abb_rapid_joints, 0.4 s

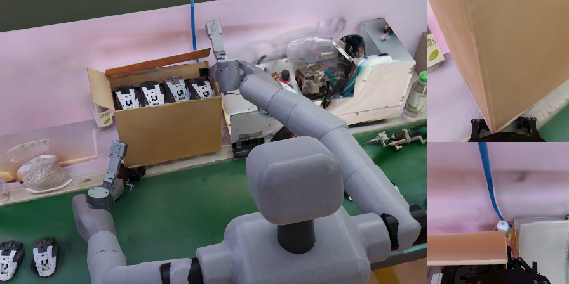R joints 91 -10 -98 -23 121 27 -36, 759 -13 267, 79 1 -61, 0 -100 -2, 5. L joints -32 32 28 -48 -28 4 -33, 638 272 15, 77 -48 -42, -53 -85 0, 37. Camera -497 292 1440, 63 -16 -76, -24 -97 0
T_ROB_R: MoveAbsJ [90.5,-9.7,-98.1,-23.0,121.1,27.3,-36.4], vmax, fine, tool0;
T_ROB_R: g_MoveTo 4.8;
T_ROB_L: MoveAbsJ [-32.3,31.7,28.2,-47.9,-28.2,4.3,-33.1], vmax, fine, tool0;
T_ROB_L: g_MoveTo 36.6;

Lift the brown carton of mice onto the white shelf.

T_ROB_R: MoveAbsJ [89.8,-8.4,-98.2,-24.3,120.6,24.7,-35.4], vmax, fine, tool0;
T_ROB_R: g_MoveTo 0.0;
T_ROB_L: MoveAbsJ [-33.7,31.0,28.2,-46.0,-27.7,1.0,-33.4], vmax, fine, tool0;
T_ROB_L: g_MoveTo 35.9;
